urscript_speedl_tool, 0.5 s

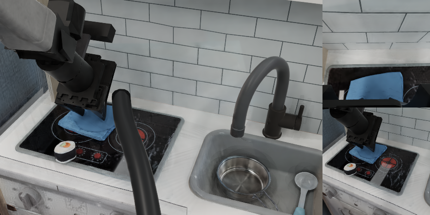R -138 481 620, 23 79 58, 94 -2 -34, 45. Camera 570, 0 60 80, 100 0 0

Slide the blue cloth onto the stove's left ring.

speedl(in_tool([0.004, -0.024, 0.003, -0.01, 0.01, -0.01]), a=5)
rq_move(97)
